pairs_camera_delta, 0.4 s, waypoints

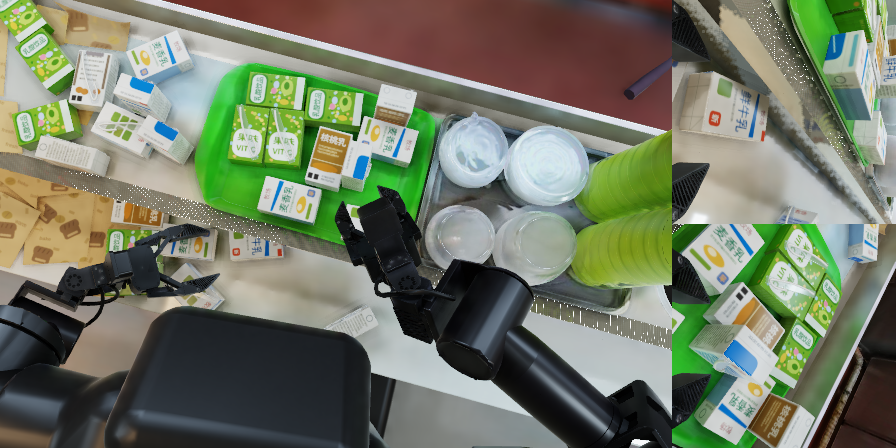R 45 -37 915, -23 -58 78, 92 -40 -2, 58. L -237 57 1083, 86 -19 47, 28 95 -12, 81. Camera 1144, 0 -13 -99

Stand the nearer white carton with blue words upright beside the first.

R: position x=+29 y=+18 z=+8 rotation rx=-6.0 ry=+2.0 rz=-27.7 grip=+9 | L: position x=+0 y=+0 z=+0 grip=+1
